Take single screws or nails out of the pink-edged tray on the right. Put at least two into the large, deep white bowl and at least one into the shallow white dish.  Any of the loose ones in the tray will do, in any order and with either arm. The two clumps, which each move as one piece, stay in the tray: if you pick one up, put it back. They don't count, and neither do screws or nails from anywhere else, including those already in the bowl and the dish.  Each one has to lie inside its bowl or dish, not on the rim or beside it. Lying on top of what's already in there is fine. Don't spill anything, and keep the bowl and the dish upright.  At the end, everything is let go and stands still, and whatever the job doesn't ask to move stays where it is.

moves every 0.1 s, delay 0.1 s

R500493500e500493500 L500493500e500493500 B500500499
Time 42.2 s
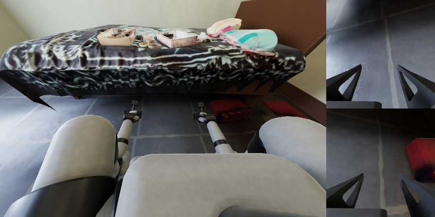C547 R584658383512567573598480503089e574604266 L438657382483565574597524501089e453603265

R501487499e500486500 L501486500e500486500
R501482499e500481500 L501481500e500480500
R500480499e500479500 L500479500e499479500
R500480499e500479500 L500479499e499478499
R501480499e500478500 L500478500e500478500
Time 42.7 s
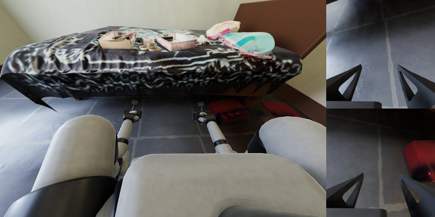C547 R584658383512567573598480503089e574604266 L438657382483565574597524501089e453603265

R501480499e500478500 L500478500e500478500
R501480499e500479500 L501478500e500478500
R501480499e500479500 L501479500e500479500
R501480499e500479500 L500478500e500479500
R501480499e500479500 L500478500e499478500
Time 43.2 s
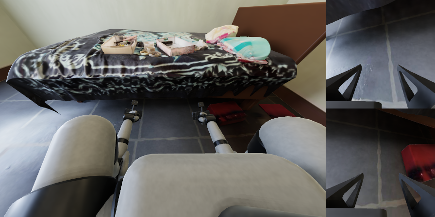C547 R584658383512567573598480503089e574604266 L438657382483565574597524501089e453603265

R500480499e500478500 L501478500e499478500
R500480499e500478500 L501478500e500478500
R501479499e500478500 L500478500e500478500
R501479499e500479500 L500478500e500479500
R500480499e500479500 L500479500e500479500
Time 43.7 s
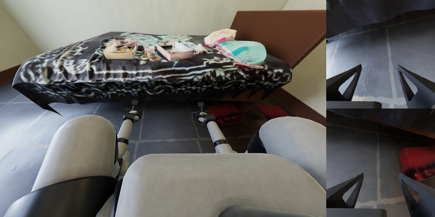C547 R584658383512567573598480503089e574604266 L438657382483565574597524501089e453603265

R500480499e500479500 L501478500e500479500
R501480499e500478500 L501478500e500478500
R501480499e500478500 L500479500e499478500
R501479499e500479500 L500478500e499478500
R501479499e500479500 L500479500e500479500
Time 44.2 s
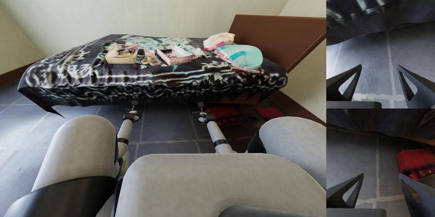C547 R584658383512567573598480503089e574604266 L438657382483565574597524501089e453603265

R500480499e500479500 L501478500e500479500
R500480499e500478500 L501478500e500478500
R501480499e500478500 L500478500e500478500
R501479499e500479500 L500478500e500478500
R500479499e500479500 L501478500e499479500
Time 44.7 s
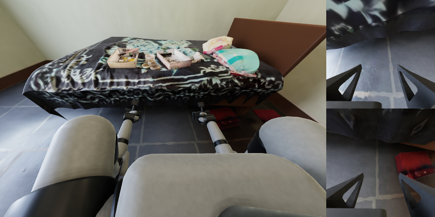C547 R584658383512567573598480503089e574604266 L438657382483565574597524501089e453603265

R500480499e500479500 L501478500e500479500
R501479500e500479500 L500478500e500479500
R501479499e500478500 L501478500e500478500
R500479499e500478500 L501478500e500478500
R500480499e500478500 L501478500e500478500
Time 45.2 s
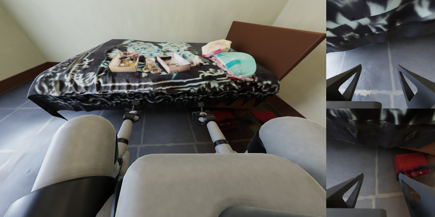C547 R584658383512567573598480503089e574604266 L438657382483565574597524501089e453603265

R500480499e500479500 L500478500e499479500
R501480499e500479500 L500478500e499479500
R501480499e500479500 L501478500e500479500
R501480499e500478500 L501478500e500478500
R501480499e500478500 L501478500e500478500
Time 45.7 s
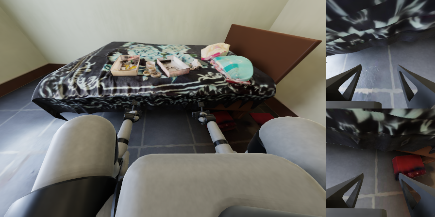C547 R584658383512567573598480503089e574604266 L438657382483565574597524501089e453603265

R500479499e500478500 L501478500e500478500
R500480499e500479500 L500478500e500479500
R500480499e500479500 L500478500e500479500
R500480499e500479500 L501478500e499479500
R501480499e500479500 L501478500e499478500
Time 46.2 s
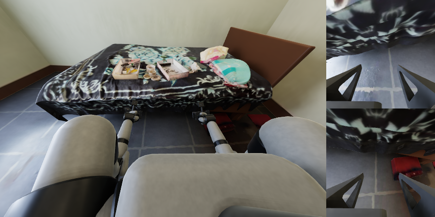C547 R584658383512567573598480503089e574604266 L438657382483565574597524501089e453603265

R501479499e500478500 L500478500e500478500
R501480499e500478500 L500478500e500478500
R500480499e500478500 L501478500e500478500
R500479499e500479500 L501478500e500479500
R501479499e500479500 L500478500e500479500
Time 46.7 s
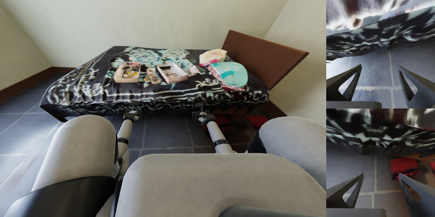C547 R584658383512567573598480503089e574604266 L438657382483565574597524501089e453603265

R501480499e500479500 L500478500e500479500
R500480500e500479500 L501479500e500478500
R500480499e500479500 L501478500e499478500
R501479499e500478500 L500478500e499478500
R501479499e500478500 L500477500e500478500
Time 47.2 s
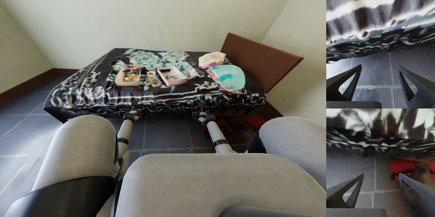C547 R584658383512567573598480503089e574604266 L438657382483565574597524501089e453603265

R500480499e500478500 L501477500e500478500
R500480499e500479500 L501478500e500479500
R500480499e500479500 L500479500e500479500
R500480499e500479500 L501479500e500479500
R501480499e500479500 L501478500e500478500
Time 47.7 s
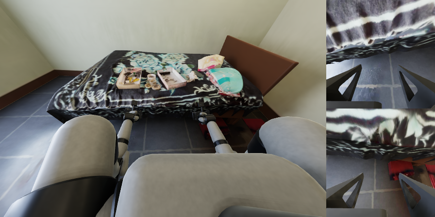C547 R584658383512567573598480503089e574605266 L438657382483565574597524501089e453603265

R501480499e500478500 L501478500e500478500
R500485499e500484500 L501484500e500484500
R500492499e500492500 L500491500e500491500
R501498499e500497500 L500496500e500497500
Re500498500 L501498500e500498500
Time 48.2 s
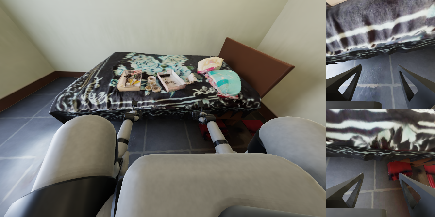C547 R584658383512567574598480503089e574604266 L438657382483565574597524501089e453603265

Re500499500 Le500499500
Re500499500 Le500499500
hold
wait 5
R500492500e500492500 L500492500e500492500
R500485500e500485500 L500485500e500485500
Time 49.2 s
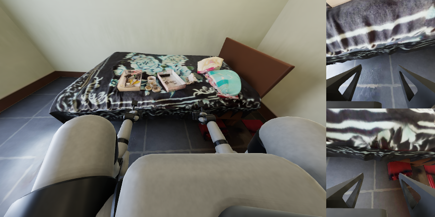C547 R584658383512567574598480503089e574604266 L438657382483565574597524501089e453603265

R500480500e500480500 L500480500e500480500
R500478500e500479500 L500478500e500479500
R500478500e500478500 L500478500e500478500
R500478501e500478500 L500479500e500478500
R500479500e500478500 L500479500e500478500
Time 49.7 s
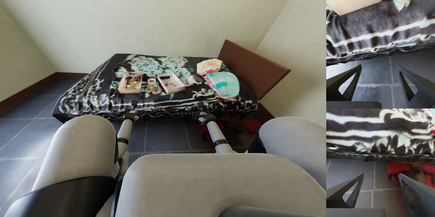C547 R584658383512567574598480503089e574604266 L438656382483565574597524501089e453603265

R500480499e500479500 L500479500e500479500
R500480499e500479500 L500480499e500479500
R500479500e500478500 L499480499e500479500
R500479500e500478500 L500480499e500478500
R500479500e500478500 L500479500e500478500
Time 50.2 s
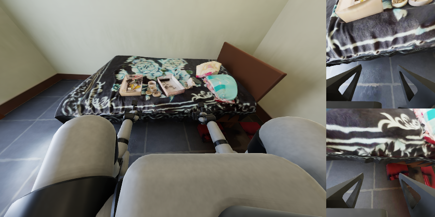C547 R584658383512567574598480503089e574604266 L438656382483565574597524501089e453603265

R501479499e500478500 L500479500e500478500
R501479499e500479500 L500479500e500478500
R500480499e500479500 L500479499e500479500
R500479500e500479500 L500479499e500479500
R500479500e500478500 L500480499e500478500
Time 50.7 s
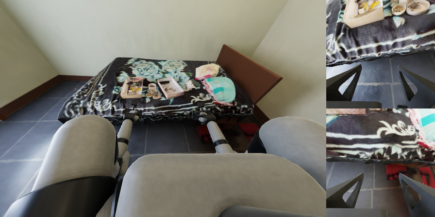C547 R584658383512567574598480503089e574604266 L438656382483565574597524501089e453603265

R500479500e500478500 L500479500e500478500
R501479500e500478500 L499479500e500478500
R501479499e500479500 L500479500e500478500
R500480499e500479500 L500479500e500478500
R499479500e500478500 L500480499e500478500
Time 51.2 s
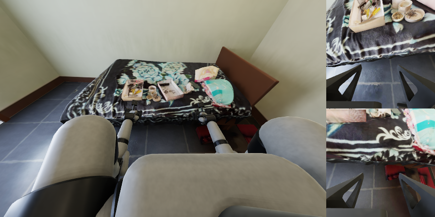C547 R584658383512567574598480503089e574604266 L438656382483565574597524501089e453603265

R500479500e500478500 L500480499e500478500
R501479499e500479500 L500480499e500478500
R500480499e500479500 L500480499e500479500
R500480500e500479500 L500480499e500479500
R501479500e500478500 L499479500e500478500
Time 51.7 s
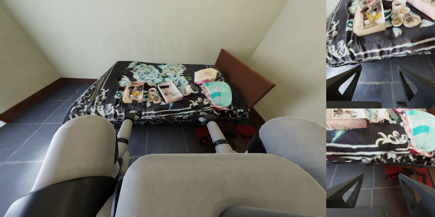C547 R584658383512567574598480503089e574604266 L438656382483565574597524501089e453603265

R500479499e500478500 L499479500e500478500
R500479499e500478500 L500479500e500478500
R501480499e500478500 L500480499e500478500
R500479500e500479500 L500480499e500479500
R500479500e500479500 L500480499e500479500
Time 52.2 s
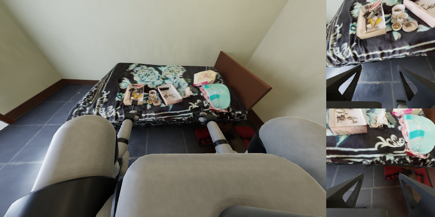C547 R584658383512567574598480503089e574604266 L438656382483565574597524501089e453603265

R500480500e500479500 L500480499e500479500
R500479499e500478500 L500480499e500478500
R500479499e500478500 L500480499e500478500
R500486500e500485500 L500486500e500485500
R500493500e500492500 L500493500e500492500
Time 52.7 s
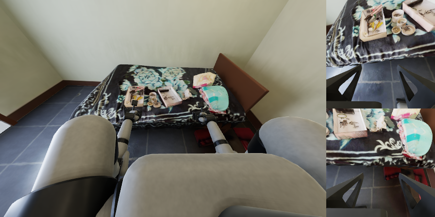C547 R584658383512567574598480503089e574605266 L438656382483565574597524501089e453604266

Re500498500 Le500497500
Re500499500 Le500499500
Re500499500 Le500499500
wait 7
B505499499
B510498499
B515497500
B518496500
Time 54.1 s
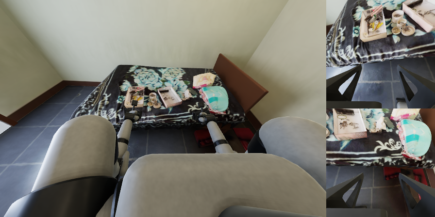C547 R584658383512567574598480502089e574604266 L438656382483565574597524501089e453603266

B519495500
B519495500
B519495500
B519495500
B518495500
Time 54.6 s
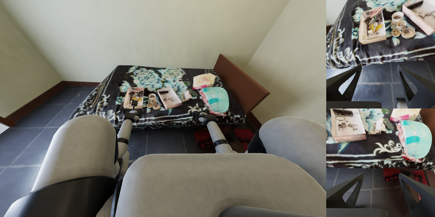C547 R584658383512567574598480502089e574604266 L438656382483565574597524501089e453603265

B518495500
B518495500
B519495499
B519495500
B519495500
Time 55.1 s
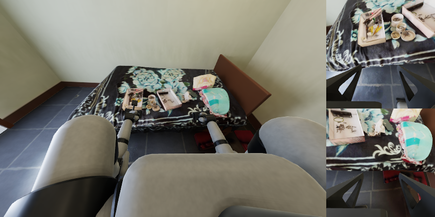C547 R584658383512567574598480502089e574604266 L438656382483565574597524501089e453603265

B519495500
B518495500
B518495500
B518495500
B519495500
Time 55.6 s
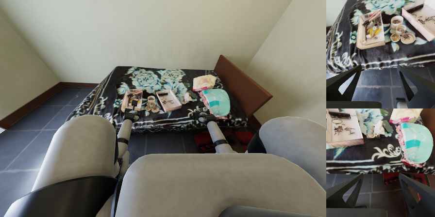C547 R584658383512567574598480502089e574604266 L438656382483565574597524501089e453603266

B519495500
B519495500
B519495500
B519495500
B518495500
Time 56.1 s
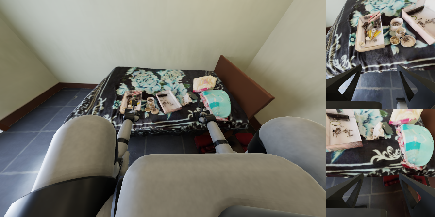C547 R584658383512567574598480502089e574604266 L438656382483565574597524501089e453603265

B518495500
B518495500
B519496500
B519496500
B519495500
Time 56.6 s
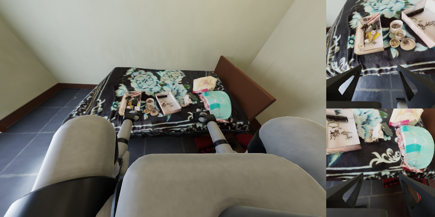C547 R584658383512567574598480502089e574604266 L438656382483565574597524501089e453603265

B519495500
B518495500
B518495500
B518495500
B519495500
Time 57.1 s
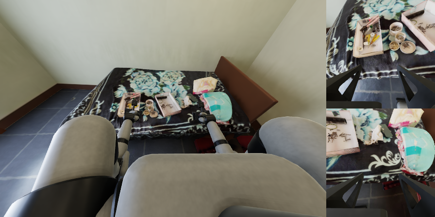C547 R584658383512567574598480502089e574604266 L438656382483565574597524501089e453603266

B519495500
B519495500
B519495500
B519495499
B519495500
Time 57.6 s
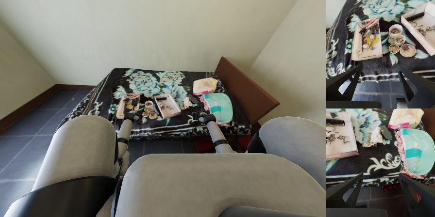C547 R584658383512567574598480502089e574604266 L438656382483565574597524501089e453603265

B519495500
B518495500
B518495500
B518495500
B518495500
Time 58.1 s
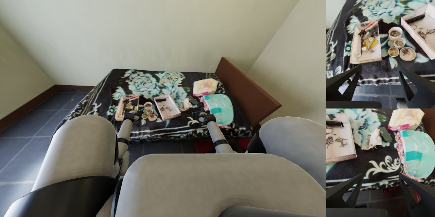C547 R584658383512567574598480502089e574604266 L438656382483565574597524501089e453603266

B519495500
B519496500
B519496500
B519495500
B519495500
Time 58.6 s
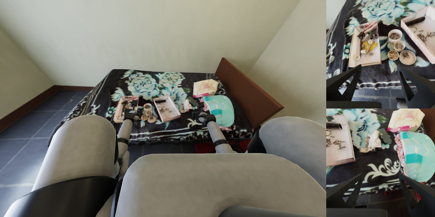C547 R584658383512567574598480502089e574604266 L438656382483565574597524501089e453603265

B518495500
B519495500
B518495500
B519495500
B519495500
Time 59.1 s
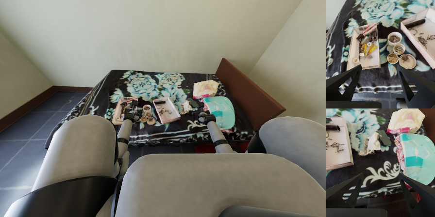C547 R584658383512567574598480502089e574604266 L438656382483565574597524501089e453603265

B519495500
B519495500
B518495500
B518495500
B518495500
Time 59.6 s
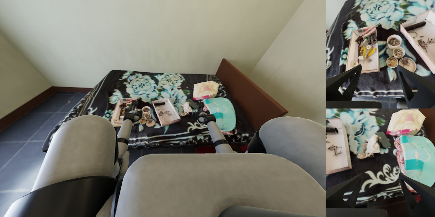C547 R584658383512567574598480502089e574604266 L438656382483565574597524501089e453603265

B518495500
B519495500
B519495500
B519495500
B519495500
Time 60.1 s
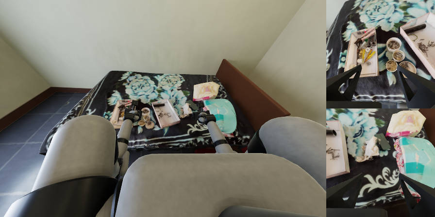C547 R584658383512567574598480502089e574604266 L438656382483565574597524501089e453603265

B519495500
B518496500
B518496500
B518495500
B519495500
